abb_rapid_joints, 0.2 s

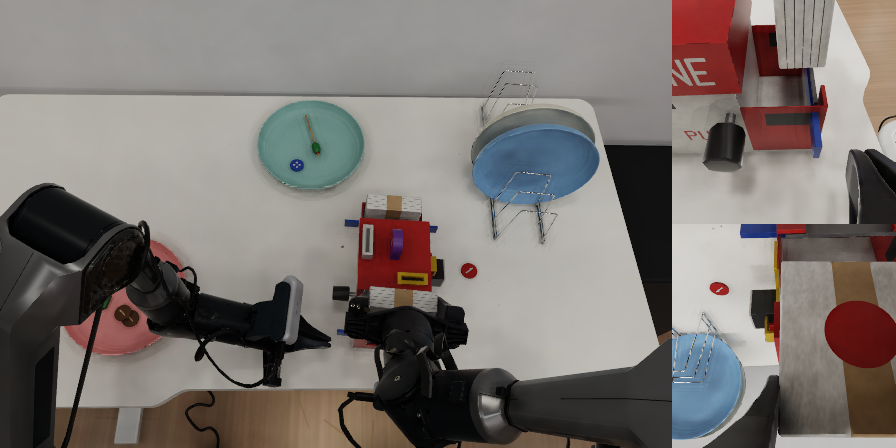R joints 74 95 -36 -66 49 -49, 215 -101 181, 68 -7 -73, 10 99 0, 88. L joints -28 129 -35 66 -57 0, 191 4 77, -7 -84 -53, -100 8 0, 2. Camera -2 1 854, 44 -2 -90, -1 -100 2
T_ROB_R: MoveAbsJ [73.6,94.7,-35.9,-66.4,48.7,-48.6], vmax, fine, tool0;
T_ROB_R: g_MoveTo 88.0;
T_ROB_L: MoveAbsJ [-28.1,128.6,-35.3,66.1,-57.4,0.2], vmax, fine, tool0;
T_ROB_L: g_MoveTo 2.4;

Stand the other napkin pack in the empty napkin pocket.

T_ROB_R: MoveAbsJ [73.9,97.1,-36.1,-69.1,48.9,-46.5], vmax, fine, tool0;
T_ROB_R: g_MoveTo 82.1;
T_ROB_L: g_MoveTo 1.3;
